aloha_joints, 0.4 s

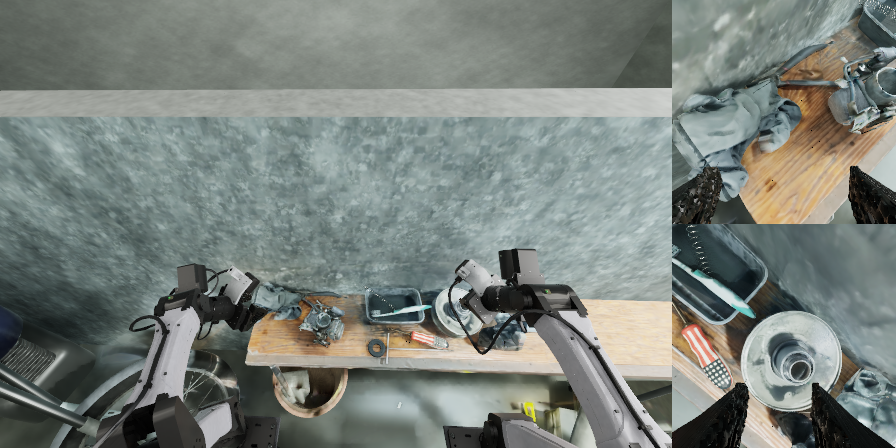R joints 1 68 64 -56 -10 -40, 287 -272 201, 48 19 -86, 64 -74 19, 38. L joints 19 68 51 -51 39 47, 269 290 160, 47 -51 -72, -63 -77 13, 76. Camera -88 40 869, 68 5 -73, 4 -100 -2
[0.336, 1.186, 0.884, -0.888, 0.687, 0.822, 0.80, 0.025, 1.180, 1.113, -0.984, -0.178, -0.699, 0.41]

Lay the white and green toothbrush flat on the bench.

[0.293, 1.563, 0.754, -0.630, 1.088, 1.483, 0.80, 0.162, 1.217, 0.908, -0.640, -0.289, -1.137, 0.40]
